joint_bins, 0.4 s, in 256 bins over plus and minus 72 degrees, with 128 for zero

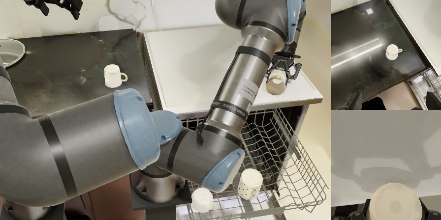R joints -129 -149 -50 -123 83 -6, 357 -664 11, -68 40 -61, -49 -87 -2, 64. L joints -70 -42 -120 -87 70 41, 304 42 374, 43 -21 -88, -42 -91 1, 88. Camera -593 -97 805, 74 -11 -67, -15 -99 0

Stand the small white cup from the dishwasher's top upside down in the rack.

124 145 108 142 129 119 69 128 128 128 128 128 128 255
